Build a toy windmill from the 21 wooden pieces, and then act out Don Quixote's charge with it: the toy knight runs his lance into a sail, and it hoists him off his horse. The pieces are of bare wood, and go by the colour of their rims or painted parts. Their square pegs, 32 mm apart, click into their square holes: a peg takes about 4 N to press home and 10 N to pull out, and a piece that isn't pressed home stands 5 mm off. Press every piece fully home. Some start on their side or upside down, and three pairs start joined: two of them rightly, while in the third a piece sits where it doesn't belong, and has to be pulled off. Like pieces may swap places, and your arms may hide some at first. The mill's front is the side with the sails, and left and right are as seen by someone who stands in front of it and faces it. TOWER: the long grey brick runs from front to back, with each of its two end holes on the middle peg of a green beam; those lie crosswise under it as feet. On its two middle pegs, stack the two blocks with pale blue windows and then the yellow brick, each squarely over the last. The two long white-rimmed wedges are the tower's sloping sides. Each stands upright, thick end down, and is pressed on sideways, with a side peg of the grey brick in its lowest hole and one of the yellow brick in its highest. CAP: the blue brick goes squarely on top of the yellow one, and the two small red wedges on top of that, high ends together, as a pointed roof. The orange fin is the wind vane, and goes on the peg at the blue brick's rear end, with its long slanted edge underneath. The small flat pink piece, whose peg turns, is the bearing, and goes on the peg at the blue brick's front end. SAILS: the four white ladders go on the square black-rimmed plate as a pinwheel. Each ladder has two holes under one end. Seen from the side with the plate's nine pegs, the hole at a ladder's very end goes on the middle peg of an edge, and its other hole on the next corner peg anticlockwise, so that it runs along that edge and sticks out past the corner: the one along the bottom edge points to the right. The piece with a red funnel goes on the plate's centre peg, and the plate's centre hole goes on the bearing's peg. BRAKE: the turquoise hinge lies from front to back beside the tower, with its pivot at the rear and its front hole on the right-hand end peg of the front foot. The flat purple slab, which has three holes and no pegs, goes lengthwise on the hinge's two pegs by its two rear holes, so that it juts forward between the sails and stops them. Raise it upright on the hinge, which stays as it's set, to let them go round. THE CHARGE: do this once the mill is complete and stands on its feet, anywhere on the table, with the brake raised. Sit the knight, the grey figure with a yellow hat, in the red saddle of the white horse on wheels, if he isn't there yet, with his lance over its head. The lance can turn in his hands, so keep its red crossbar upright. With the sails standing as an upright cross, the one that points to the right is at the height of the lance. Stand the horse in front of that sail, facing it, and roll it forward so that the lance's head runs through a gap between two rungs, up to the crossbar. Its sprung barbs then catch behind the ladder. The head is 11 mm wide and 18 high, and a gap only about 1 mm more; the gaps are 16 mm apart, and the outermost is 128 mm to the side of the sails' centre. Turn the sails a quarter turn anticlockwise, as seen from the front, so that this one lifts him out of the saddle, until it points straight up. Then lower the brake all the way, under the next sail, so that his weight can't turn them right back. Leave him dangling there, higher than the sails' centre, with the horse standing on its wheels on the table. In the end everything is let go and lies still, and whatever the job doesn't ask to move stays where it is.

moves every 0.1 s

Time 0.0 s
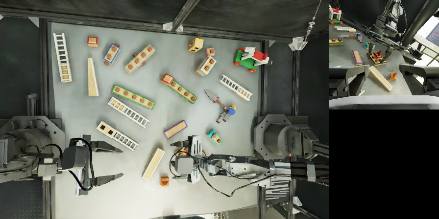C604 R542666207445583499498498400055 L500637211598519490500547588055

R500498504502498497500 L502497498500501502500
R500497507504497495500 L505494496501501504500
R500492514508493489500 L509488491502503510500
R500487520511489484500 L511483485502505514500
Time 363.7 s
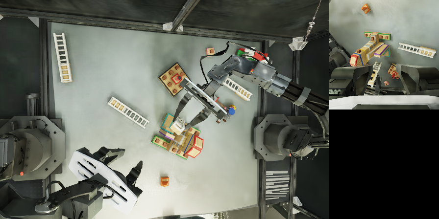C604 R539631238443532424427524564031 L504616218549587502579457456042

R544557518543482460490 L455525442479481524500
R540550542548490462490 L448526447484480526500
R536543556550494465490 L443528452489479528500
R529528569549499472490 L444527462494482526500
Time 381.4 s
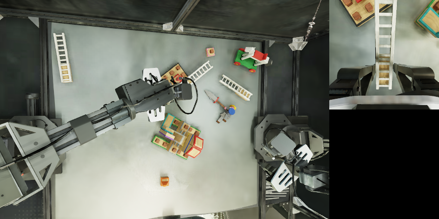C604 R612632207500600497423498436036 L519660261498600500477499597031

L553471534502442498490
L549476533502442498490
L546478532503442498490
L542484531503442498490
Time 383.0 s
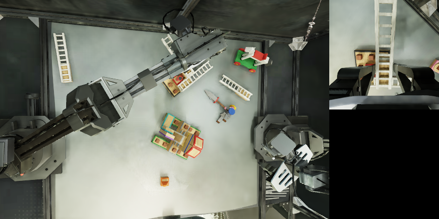C604 R612632207500600497423498436036 L552661286497600498422497437031

L502488502503500497490
L501488503502499497490
L501485502502499497490
L501484503502499497490
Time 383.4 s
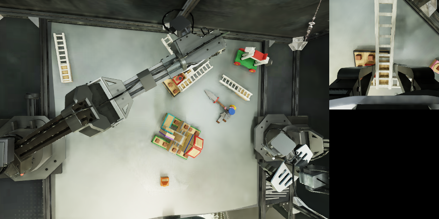C604 R612632207500600497423498436036 L552661287498600499422498437031

L501488502
L501494501
hold
hold
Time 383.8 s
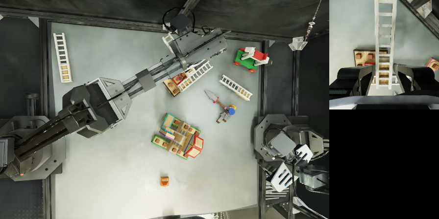C604 R612632207500600497423498436036 L552658287500600500422500437031

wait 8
L500501501
L500502500
L500505501
L499508500
L499507499
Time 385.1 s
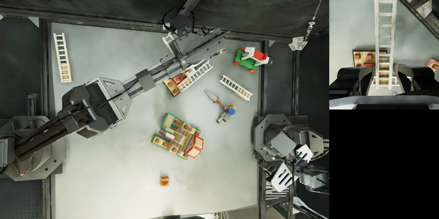C604 R612632207500600497423498436036 L552659287501600500422501437031

L499507500
L500508500
L499510500
L499512500
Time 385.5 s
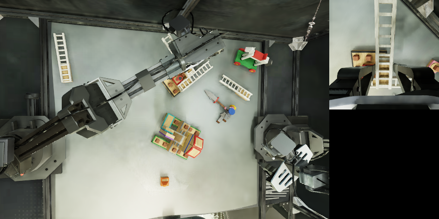C604 R612632207500600497423498436036 L553661287501600500423501437031

L499512499
L499511499
L499510499
L499511499
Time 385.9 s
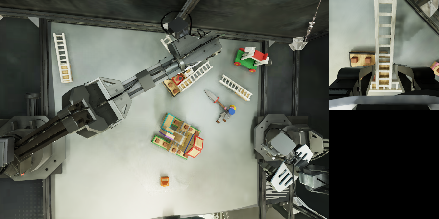C604 R612632207500600497423498436036 L552665287501600500423501437031

L499509499
L499508498
L499508497500501501490
L499507496
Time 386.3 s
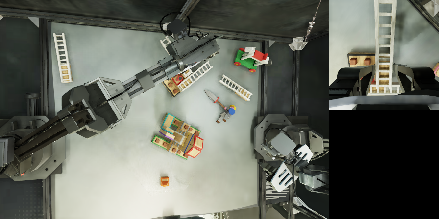C604 R612632207500600497423498436036 L552667287500600500423500437031

L499507495499501502490
L500504495
L499505494
L501505496
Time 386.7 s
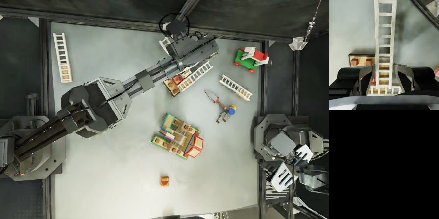C604 R612632207500600497423498436036 L552667287499600500423499437031

L501504497
L501505496
L501504495
L501504496
L501504496
L500504497
L500504497
L500504499
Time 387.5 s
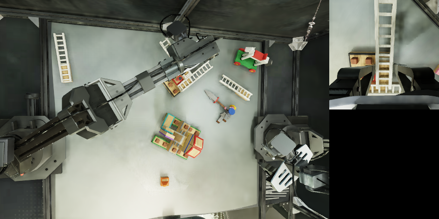C604 R612632207500600497423498436036 L552668286499600500422499437031

L499504499
L499504500
L500503499
L499502500
hold
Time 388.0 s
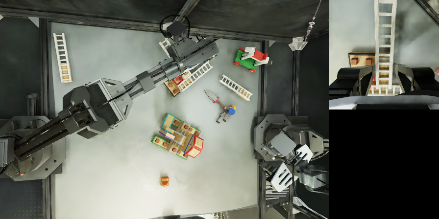C604 R612632207500600497423498436036 L552668286499600500422499437031

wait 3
L501500500
L501502499
L500501500
L500502499
L500503499
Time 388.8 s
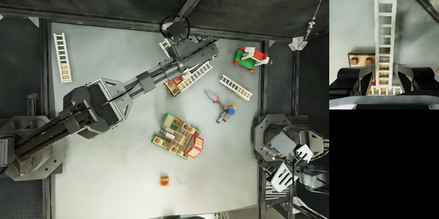C604 R612632207500600497423498436036 L552669286499600499422499437031

L500503499499500501490
L499503500
L500503500
L500502501
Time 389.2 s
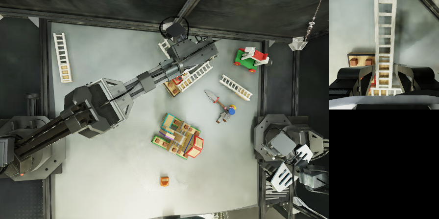C604 R612632207500600497423498436036 L552670286498600499422497437031

L499504500
L498508500499500501490
L498507500
L497510500
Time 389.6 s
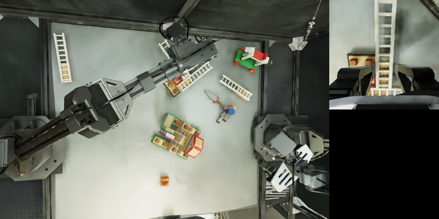C604 R612632207500600497423498436036 L552671286498600499422498437031

L496513500499500502490
L496513499
L496515499498500503490
L495516499498500503490
L495516498498500503490
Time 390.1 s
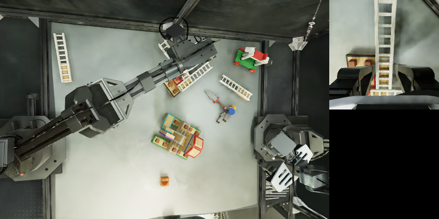C604 R612632207500600497423498436036 L552672286497600499422497437031

L494517499498500503490
L493520499498500503490
L500500500500500500490
L500500500
L499502499
L499502499
L499503499500500501514
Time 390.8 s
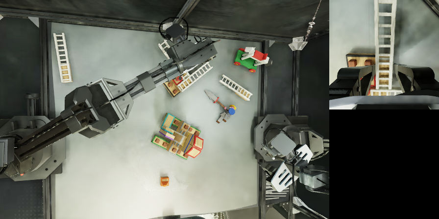C604 R612632207500600497423498436036 L552672286497600499422497437031

L499502499500500500505
L499503500
hold
hold
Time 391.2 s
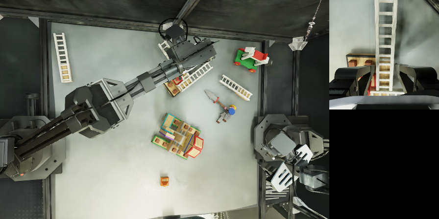C604 R612632207500600497423498436036 L551673285497600499422497437036

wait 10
L500497500
L500495500
L500490501
L501485501
L497477505500501499500
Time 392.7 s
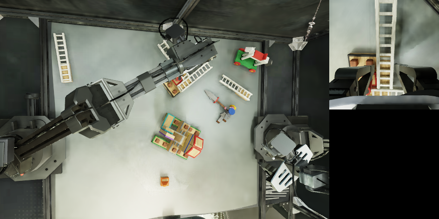C604 R612632207500600497423498436036 L551672285496600498422496437036

L494471509
L481465519501504498513
L469461528501506498513
L451462536501508498508
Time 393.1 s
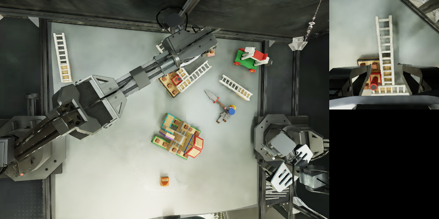C604 R612632207500600497423498436036 L544661289497600498418496443048

L437467539500508499500
L429472534500509499500
L425476528501509499500
L422483517501510499500
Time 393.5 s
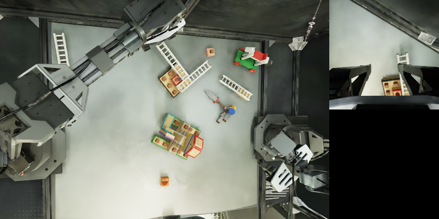C604 R612632207500600497423498436036 L519652300497600498412497453048

L420487511501511499500
L420495502500511500500
L419501496500510500500
L421508487500510500500
